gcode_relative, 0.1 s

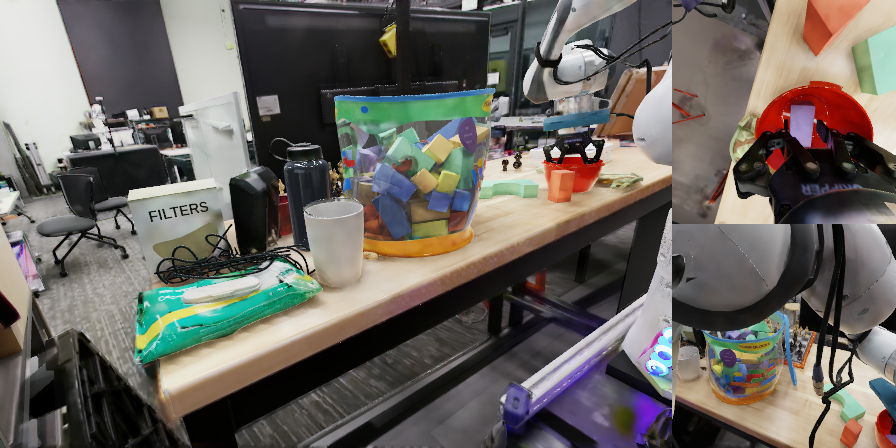R 372 -447 38, -12 -4 -99, 92 37 -12, 52. Camera -81 586 269, 83 -46 -33, -51 -86 -8

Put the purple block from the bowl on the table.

G91 G1 X0.0 Y0.0 Z0.0 A0.0 B-0.2 C-0.1 S12.1
